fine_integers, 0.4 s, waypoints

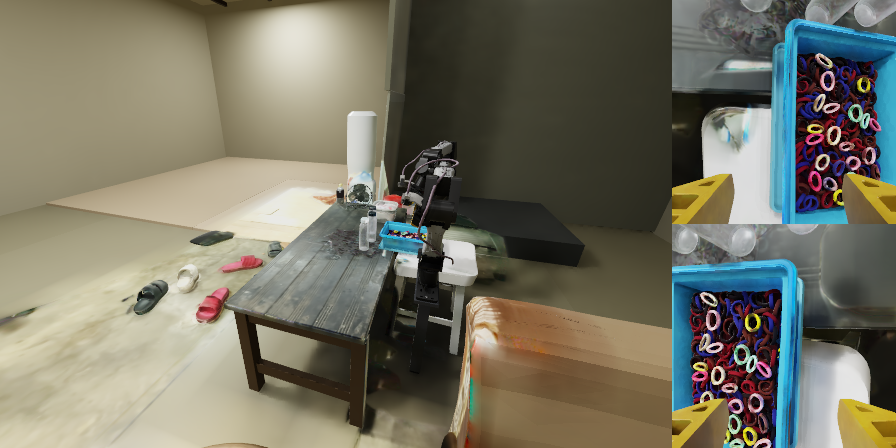R 113 -112 589, 39 28 -88, 0 -95 -30, 51. L 77 119 598, 49 -29 -82, -2 -95 32, 50. Camera 46 1212 1025, 29 -87 -39, -95 -32 0
11331,-11209,58907,-27796,822,-5627,5106,7709,11881,59847,27214,939,7254,5034

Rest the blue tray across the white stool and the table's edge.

11885,-11272,60025,-27502,987,-5964,5106,7866,11943,60183,27221,916,7331,5080
